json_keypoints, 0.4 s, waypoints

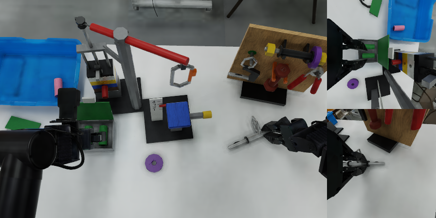R 450 -315 20, 31 28 -91, -83 -38 -40, 15. L 413 224 80, 30 -12 -94, 0 -99 13, 34. Camera 171 15 1012, 33 0 -94, 1 -100 0
{"right": {"points": [412.7, -348.9, 129.3, 464.8, -308.1, 27.6, 435.5, -321.3, 13.4]}, "left": {"points": [376.3, 238.7, 193.7, 412.8, 197.6, 83.7, 412.9, 250.8, 76.9]}}

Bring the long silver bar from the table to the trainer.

{"right": {"points": [412.4, -349.4, 128.9, 459.3, -310.5, 25.0, 441.0, -318.7, 16.0]}, "left": {"points": [373.4, 234.6, 191.2, 410.7, 192.8, 81.6, 408.3, 246.9, 73.8]}}
